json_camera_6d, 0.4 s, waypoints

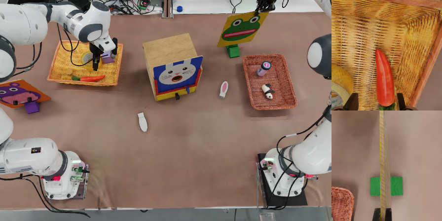R 454 -488 983, -25 39 89, -21 -92 34, 6. L -382 -245 1071, -33 50 80, 9 86 -50, 47. Camera 1034, -1 -35 -94
{"right": {"position": [0.454, -0.488, 0.983], "rotation": [-0.945, 0.103, -0.311, -0.212, -0.916, 0.341], "gripper": 0.006}, "left": {"position": [-0.382, -0.245, 1.071], "rotation": [0.940, 0.092, 0.328, 0.091, 0.860, -0.502], "gripper": 0.047}}

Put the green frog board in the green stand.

{"right": {"position": [0.455, -0.487, 0.980], "rotation": [-0.945, 0.102, -0.311, -0.212, -0.915, 0.343], "gripper": 0.000}, "left": {"position": [-0.379, -0.240, 1.084], "rotation": [0.946, 0.090, 0.310, 0.087, 0.854, -0.514], "gripper": 0.047}}
